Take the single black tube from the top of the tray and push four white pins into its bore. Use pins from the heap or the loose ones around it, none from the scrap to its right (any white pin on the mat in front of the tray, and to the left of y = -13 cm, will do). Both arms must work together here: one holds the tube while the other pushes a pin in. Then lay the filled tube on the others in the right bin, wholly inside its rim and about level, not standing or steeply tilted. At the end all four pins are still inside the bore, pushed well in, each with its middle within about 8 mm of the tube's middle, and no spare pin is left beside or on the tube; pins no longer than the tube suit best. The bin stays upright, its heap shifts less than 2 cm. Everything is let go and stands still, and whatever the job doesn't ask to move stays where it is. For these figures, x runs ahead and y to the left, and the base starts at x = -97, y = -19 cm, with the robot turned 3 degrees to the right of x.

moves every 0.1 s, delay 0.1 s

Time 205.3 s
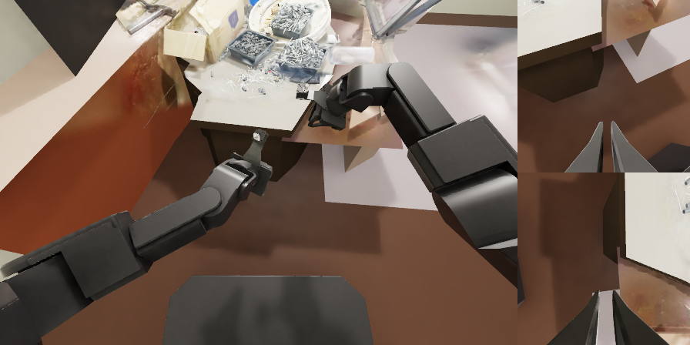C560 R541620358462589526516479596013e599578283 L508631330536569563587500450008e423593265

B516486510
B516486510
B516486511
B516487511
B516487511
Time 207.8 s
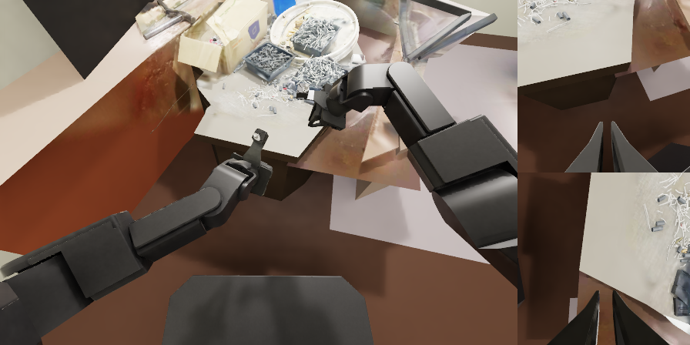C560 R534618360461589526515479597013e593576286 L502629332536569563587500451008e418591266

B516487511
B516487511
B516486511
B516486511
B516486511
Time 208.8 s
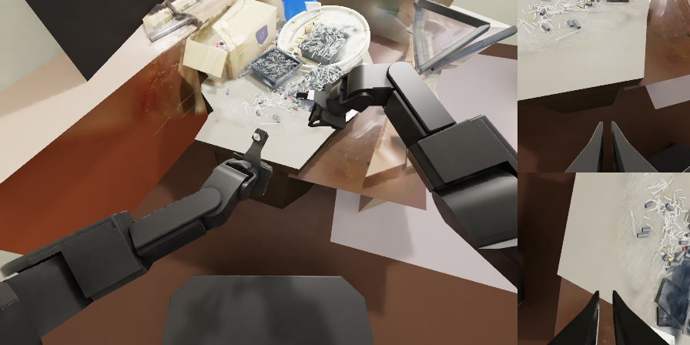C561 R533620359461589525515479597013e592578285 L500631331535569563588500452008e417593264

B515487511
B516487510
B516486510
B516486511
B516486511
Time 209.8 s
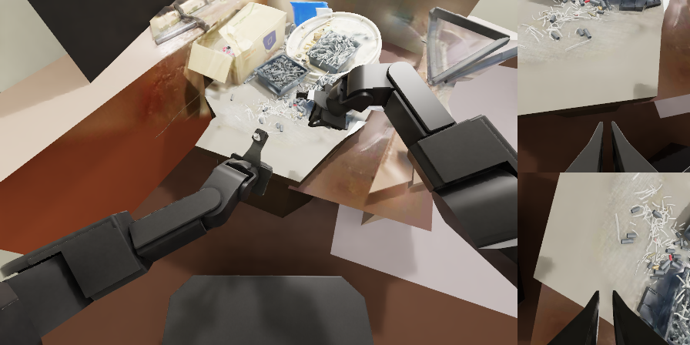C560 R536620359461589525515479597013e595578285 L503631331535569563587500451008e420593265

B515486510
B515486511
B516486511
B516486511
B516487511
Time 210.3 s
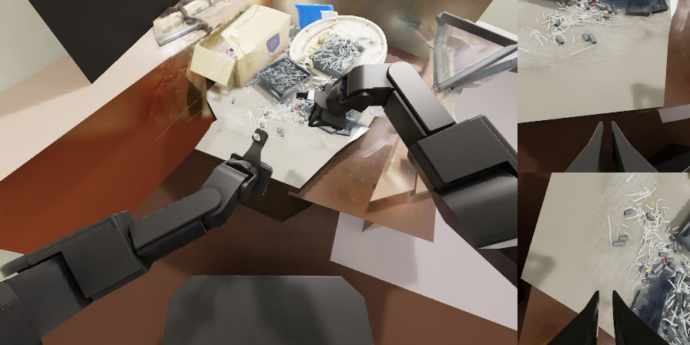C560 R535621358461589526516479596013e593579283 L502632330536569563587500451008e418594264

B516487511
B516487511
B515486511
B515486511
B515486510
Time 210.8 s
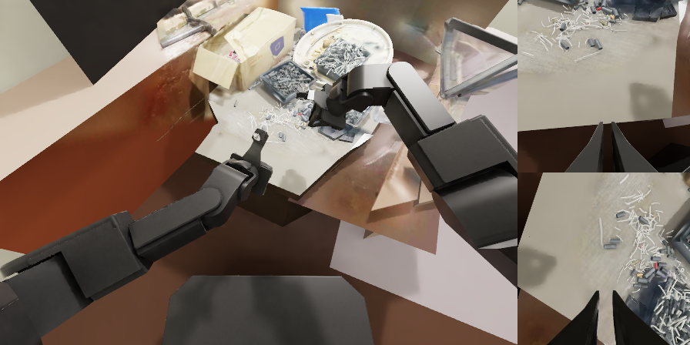C560 R535617356461589526516479596013e593575281 L502628328536569563587500451008e418590262

B516486510
B516486510
B516486511
B516486511
B516486511
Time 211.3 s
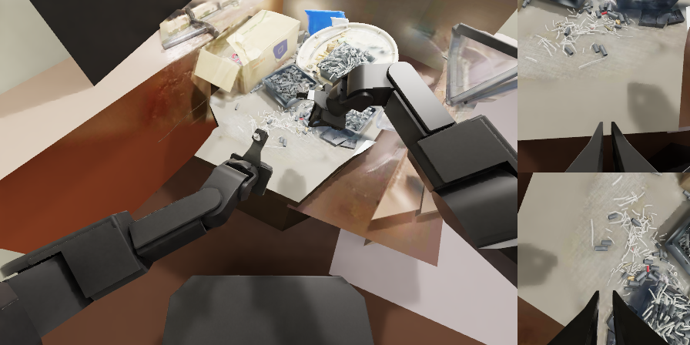C560 R535619356461589525515479597013e594577282 L503630327535569563588500452008e420592261

B515486511
B515486511
B515486511
B515486511
B516486511
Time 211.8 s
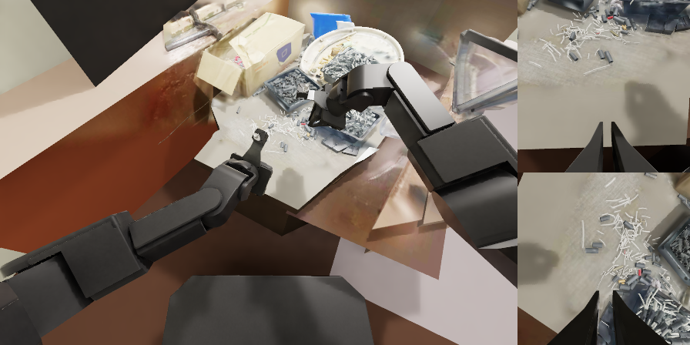C559 R537619360461589526516479597013e596577286 L504630332536569563587500451008e421592266

B516486511
B516486510
B516486510
B515486510
B515486511
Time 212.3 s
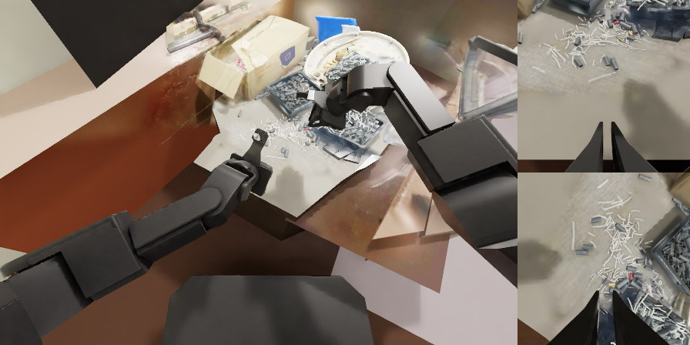C560 R531619359461589526516479596013e590577284 L499629331536569563587500451008e415592265

B515486511
B515487511
B515487511
B516486511
B515486511
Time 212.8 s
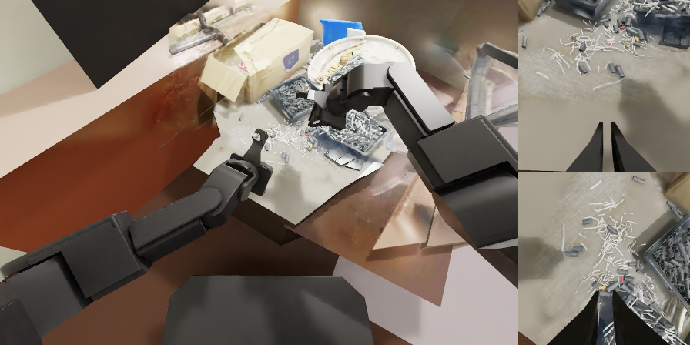C560 R536619355461589525515479597013e595577281 L504630327535569563588500452008e420592260

B516486511
B516486511
B516486510
B515486510
B515486510
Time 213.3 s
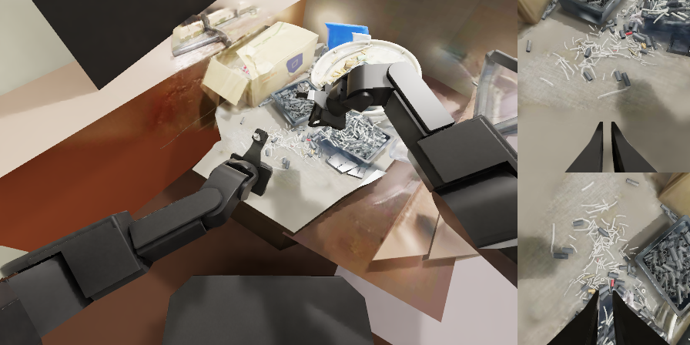C560 R534619359461589526516479597013e593577285 L502630331536569563587500451008e418592265

B515486511
B515486511
B515486511
B515486511
B515486511
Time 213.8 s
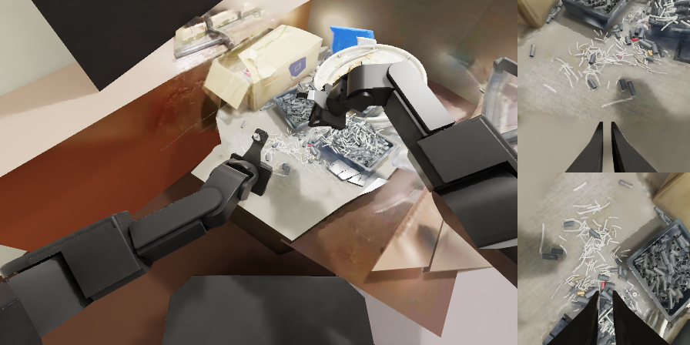C560 R535624357461589525514479597013e595582284 L503635328535569564588500453008e421597261

B516486511
B516486511
B516486511
B515486511
B515486511
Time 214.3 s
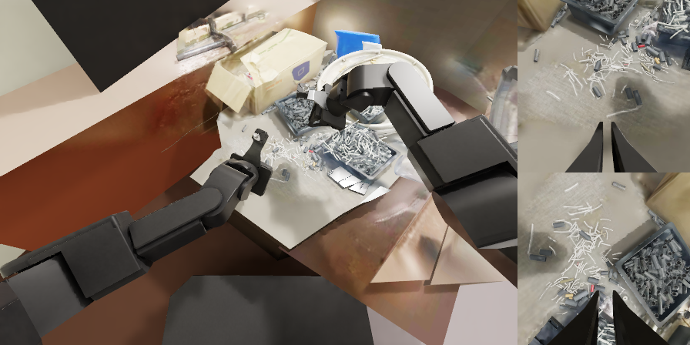C561 R534619356461589525515479597013e593577282 L502629328535569563587500451008e418592262

B515486510
B516489507
B518493504
B519496502
B520498501
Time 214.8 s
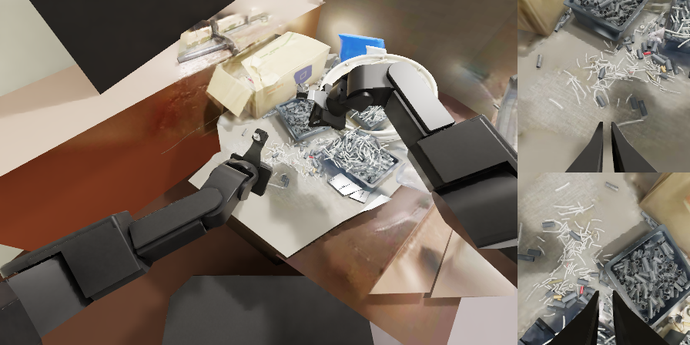C560 R535618360461589525515479597013e594576286 L502629332535569563587500451008e419591265

B521499501
B521499501
B521500501
B521500500
B521500500
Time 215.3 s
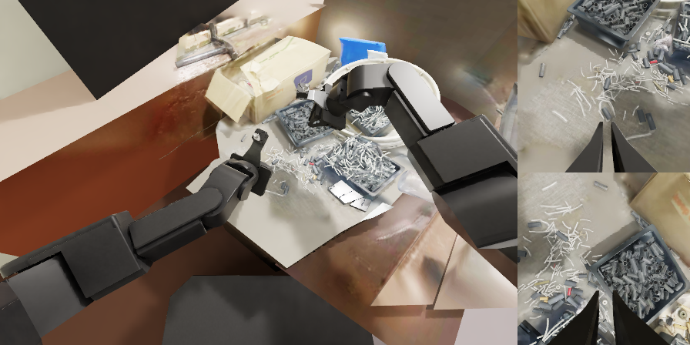C560 R536616359462589526517479596013e594574284 L503627331536569563587500450008e419589266

B516500500
B511500501
B506500501
hold
hold
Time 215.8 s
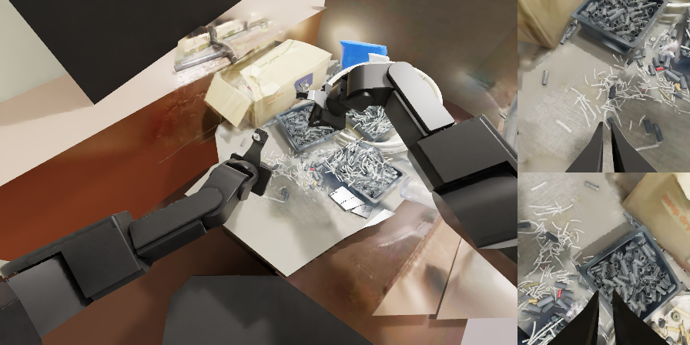C560 R535620356461589525515479597013e594577283 L503631328535569563587500452008e420593261

hold
R498505507500493501508
R497509514501486501508
R501512520500485497505
R500513518500484498500
R498516515499483498500
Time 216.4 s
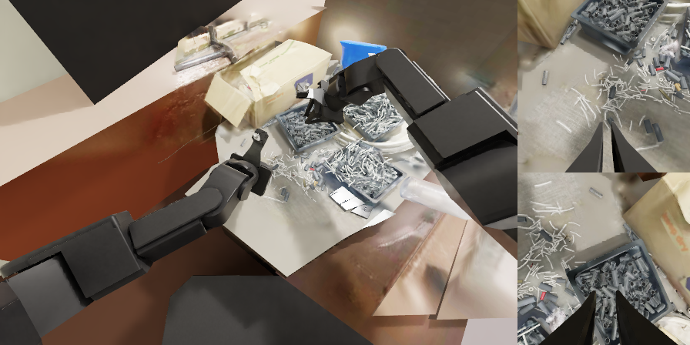C560 R533622362453586520496476597020e592568291 L503631328535569563587500452008e420593261

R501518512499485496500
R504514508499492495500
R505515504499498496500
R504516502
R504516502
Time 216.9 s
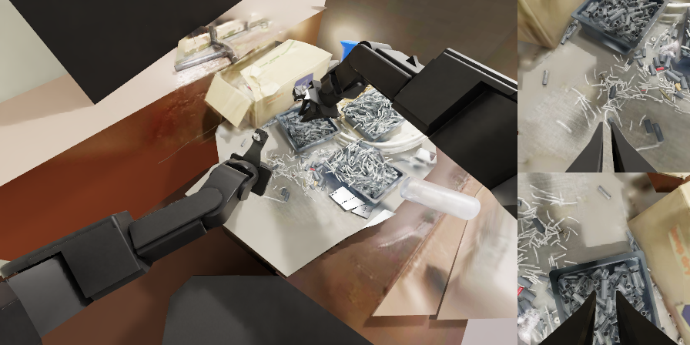C560 R532627366452587512479475595020e585555302 L503631328535569563587500452008e420593261

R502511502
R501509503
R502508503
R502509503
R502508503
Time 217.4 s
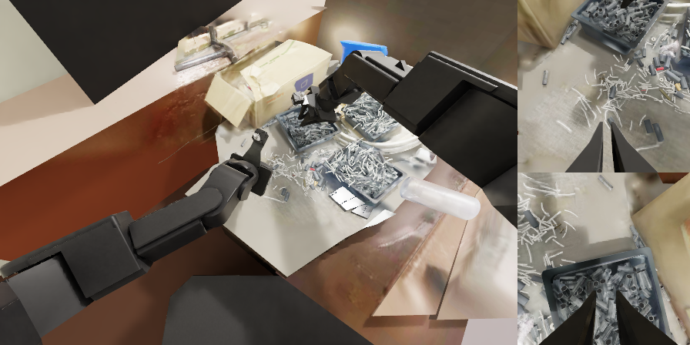C560 R532632367452587511479476595020e581555303 L503631328535569563587500452008e420593261

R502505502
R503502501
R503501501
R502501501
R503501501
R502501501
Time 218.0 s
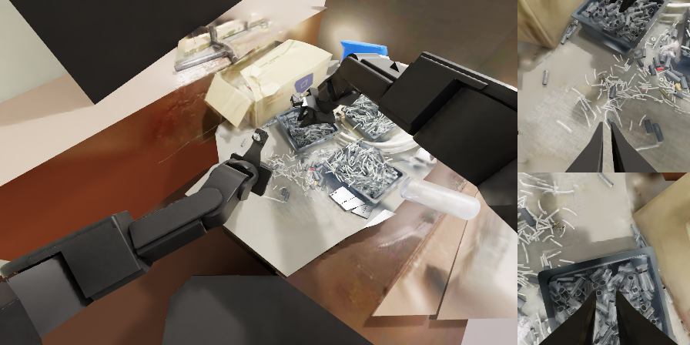C560 R532634368452587511479477595020e579555304 L503631328535569563587500452008e420593261

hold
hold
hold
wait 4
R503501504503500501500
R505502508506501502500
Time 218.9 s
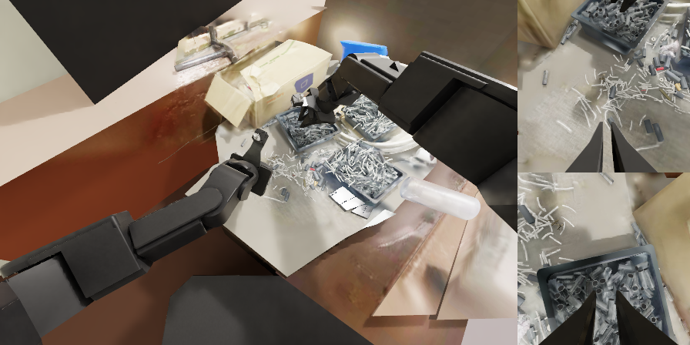C560 R532634369453587512479475595020e579555304 L503631328535569563587500452008e420593261

R508503506505501501500
R508505500
R510505501502501501500
R511506502503502501500
R513508502503502500500
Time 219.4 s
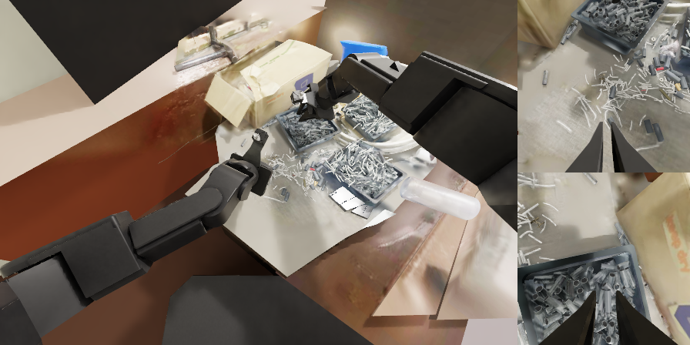C560 R531632373451585520480467592020e579555304 L503631328535569563587500452008e420593261

R512509500503502501500
R510510497
R508510494
R508509494
R506508494
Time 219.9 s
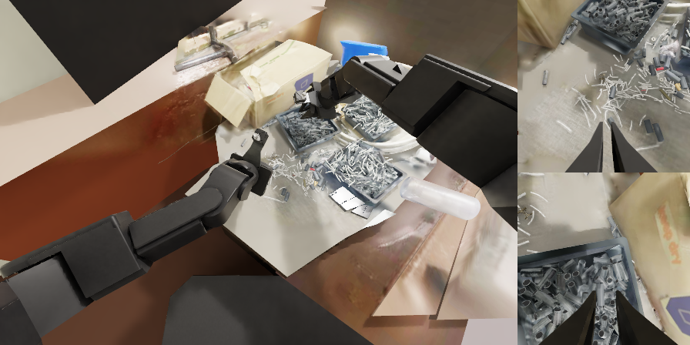C560 R533632376451583525481462591020e580555303 L503631328535569563587500452008e420593261

R506508494
R507508494
R507507495
R504504497
hold
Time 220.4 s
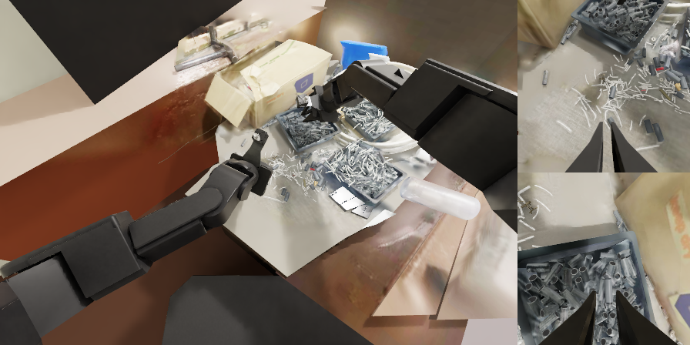C560 R535635374451584524482463591020e581556302 L503631328535569563587500452008e420593261

R498500499
R498500500
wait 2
R498504502502499501500
R497507504504497501500
R499511503503497500500
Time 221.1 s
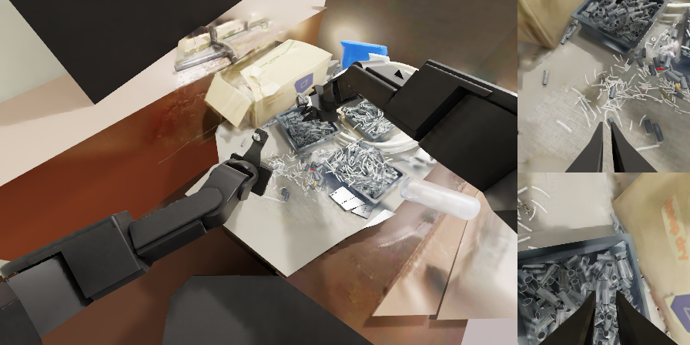C560 R534634375449582526481460590020e581557302 L503631328535569563587500452008e420593261

R499512501502498499500
R495510500501498499500
R493508501
R495508503500498499500
R497505504
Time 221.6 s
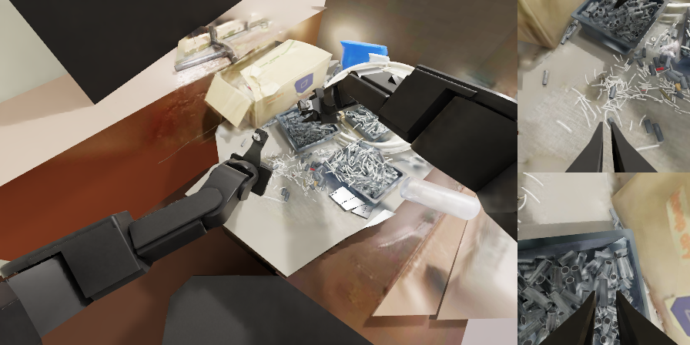C560 R535638377447580527480457588020e578557303 L503631328535569563587500452008e420593261

R499501504
R499500503
R499500503
R499499502
R499500502
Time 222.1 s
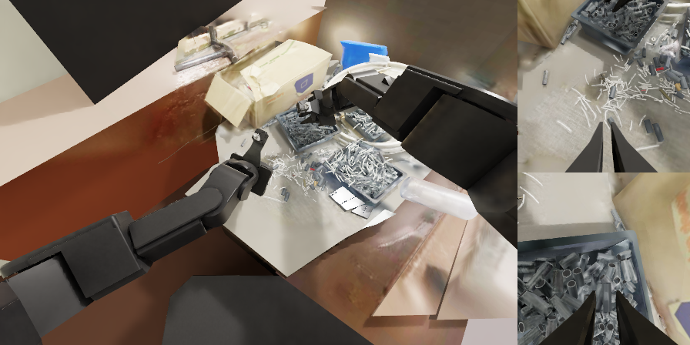C560 R534639377446580527480457588020e574557304 L503631328535569563587500452008e420593261

R499498502
hold
R499501502
R499503502
R499503502
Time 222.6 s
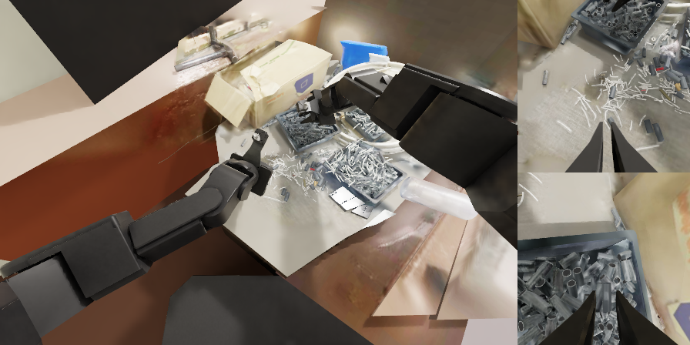C560 R534639378447581527478457587020e573556304 L503631328535569563587500452008e420593261

hold
hold
hold
hold
R500503500
R499504501
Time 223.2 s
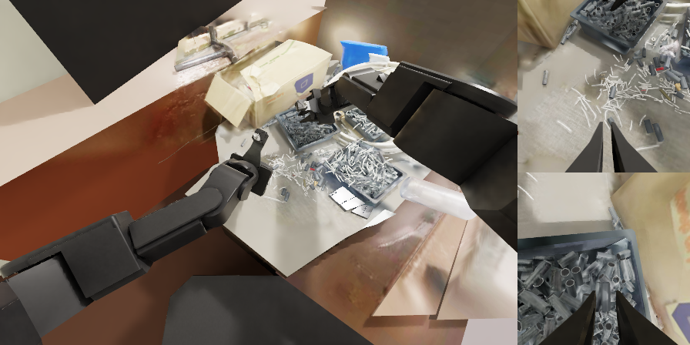C560 R534639378447580527478456587020e571555305 L503631328535569563587500452008e420593261

R500504500
R500504499
R501504497
R501505497
R500504497
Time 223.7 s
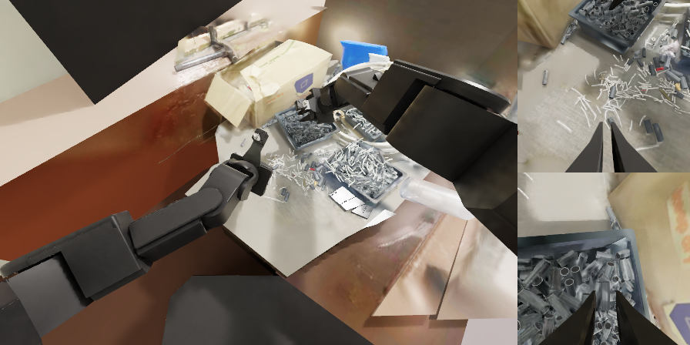C560 R533639379447580528478456587020e568554306 L503631328535569563587500452008e420593261

R501504497
R501504497
R501504497
R501504497
R500504497
R501504497
R501504497
R501504497
R501504497499501499495
R501504497499500499495
R500504497500500501493
R500504497500500501494
R500503497499500501495
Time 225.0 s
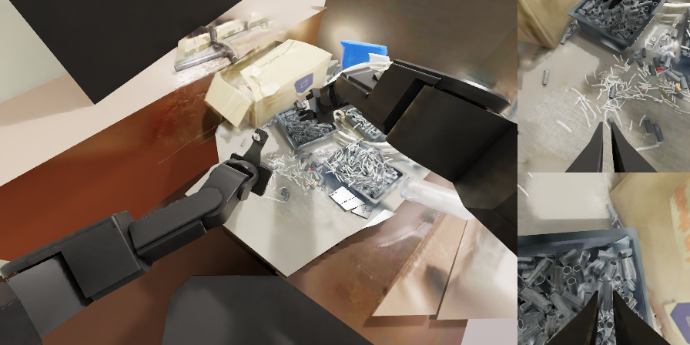C560 R534640379449581528478456587012e568554306 L503631328535569563587500452008e420593261

R499503497499500501495
R501502498500501500495
R501502499500501500495
R501503497499500501495e501502499
R503503498499500500506
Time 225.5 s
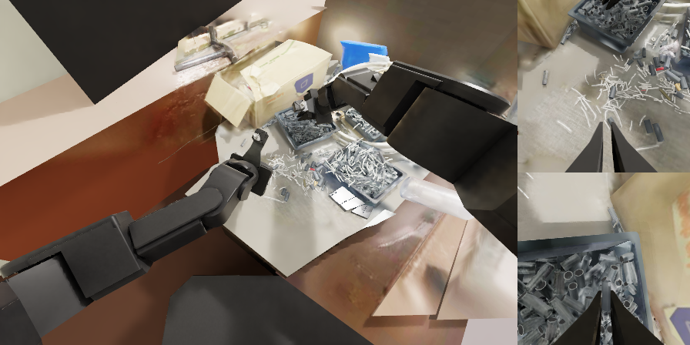C560 R532640379448581528477456587008e568555306 L503631328535569563587500452008e420593261

R504503499
R504503499
R503503499
R502502499
R503502499
R503502499
R502502499
R502502499
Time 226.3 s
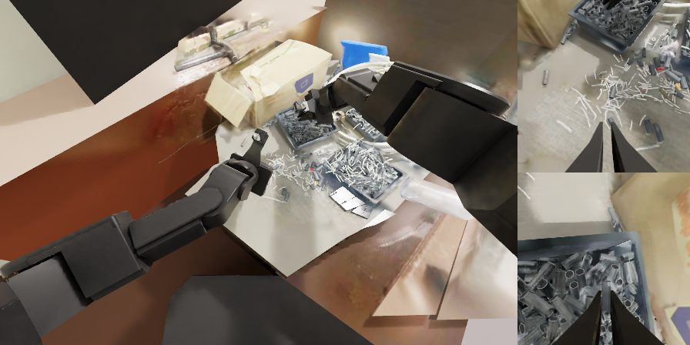C560 R533640379448581528477456587008e568555306 L503631328535569563587500452008e420593261

R502502499
R502501499
R502502499
hold
hold
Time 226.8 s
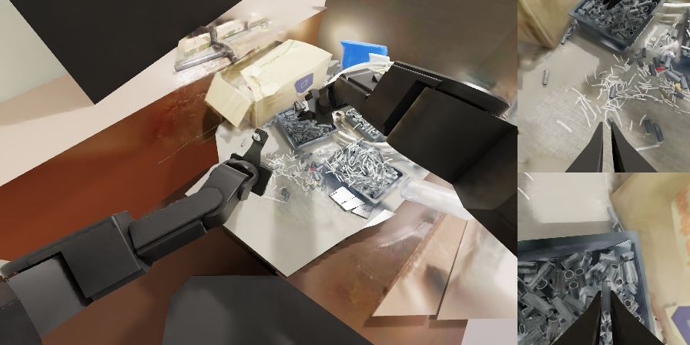C560 R533640379448581528478456587008e570555305 L503631328535569563587500452008e420593261

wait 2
R503487498498500500500
R506474496496500500500
R510466485496499501500
R506459480498498502500
R493461474499496504500
R486467471499495504500
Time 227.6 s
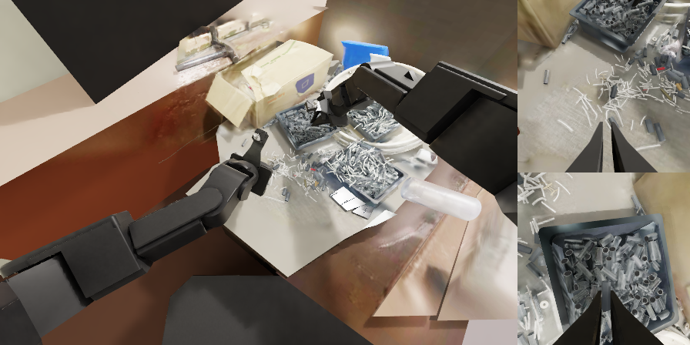C560 R542635368455588518479470593008e586557300 L503631328535569563587500452008e420593261

R486473472499495504500
R488474472499496504500
R496475473499498503500
R499476472499498502500
R496479471499498502500
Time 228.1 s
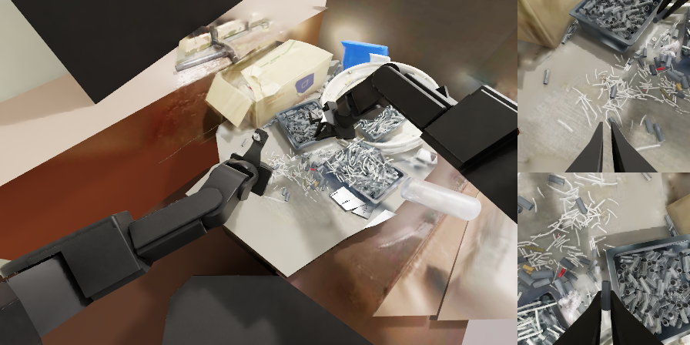C560 R542631350456589508476480595008e600565289 L503631328535569563587500452008e420593261

R492481471499498503500
R492483472499499503500
R494487472499499502500e517501485
R494490473500499502500e520494488
R502496471500497497500
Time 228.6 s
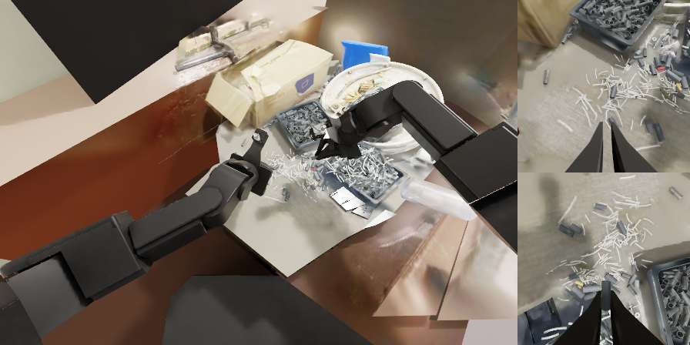C560 R541629333454589501478488597008e606574278 L503631328535569563587500452008e420593261

R493497469499498500500
R487500466498497501500
R488500466498497502500e511499489
R492500468499498501500e513497490
R494500467499497500500
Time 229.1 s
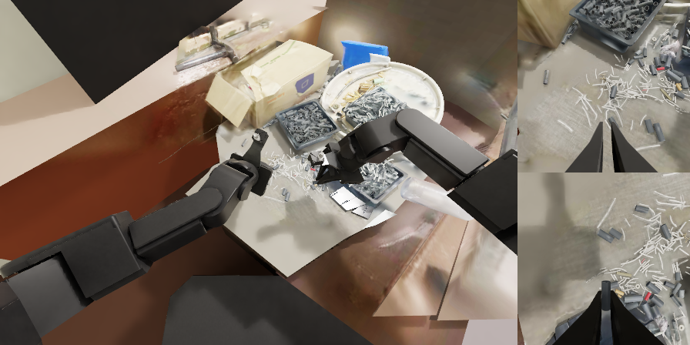C560 R540634317457590495478495597008e611575271 L503631328535569563587500452008e420593261

R491500466498497501500
R487506470498497502500
R489511477499498501500
R492509486
R491507495
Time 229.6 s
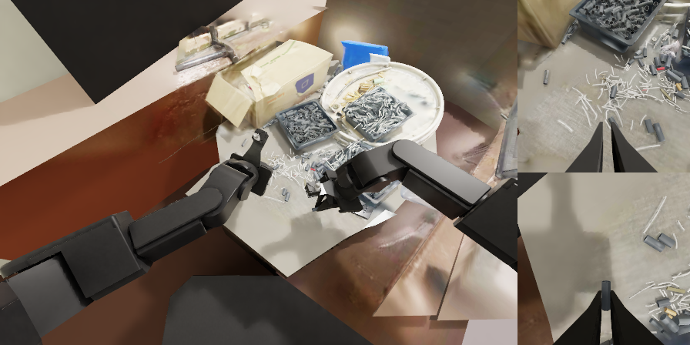C560 R539642301460591489477502597008e614578264 L503631328535569563587500452008e420593261

R492506503502498503500
R490506504501499503500
R490506504
R490501504
R491499504
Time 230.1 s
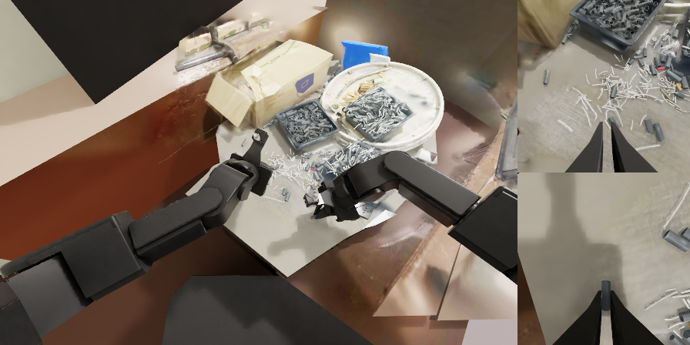C560 R539649300460591489477502597008e612581262 L503631328535569563587500452008e420593261

R491499505502499502500
R490500504502499503500
R490500503501499502500
R491500502501499501514
R491500502501499501507
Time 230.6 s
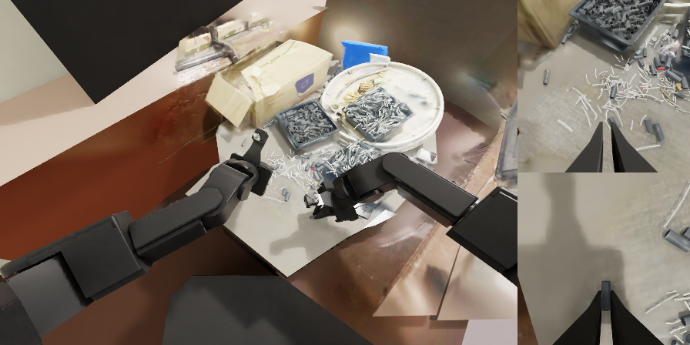C560 R539650300459590489477501597010e612581262 L503631328535569563587500452008e420593261

R491497502
R500500500500500500500 B500500500
R500500500
hold
R497500500
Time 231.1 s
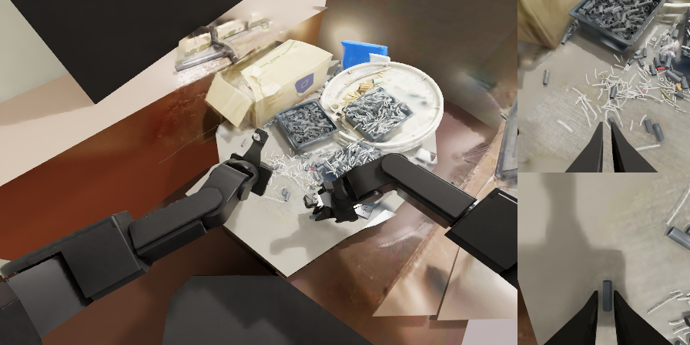C560 R539651300459591489477501597016e612582262 L503631328535569563587500452008e420593261

hold
R499500500500500501495
R499500500500500501495
R499500499500500500493
R498500498500499500494
R498499497499499500495
